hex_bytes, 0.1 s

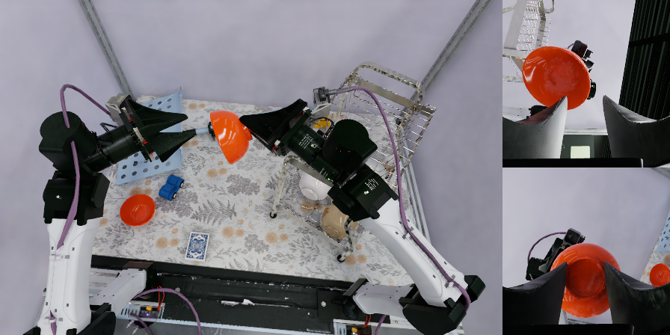R 10 451 381, -73 -10 68, 20 92 34, 47. L -121 433 355, 83 -4 56, -13 -98 13, 43. Camera 954, 2 85 52, 100 -2 0

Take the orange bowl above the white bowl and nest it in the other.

800800800800800800F887DB80A8868008418087DD
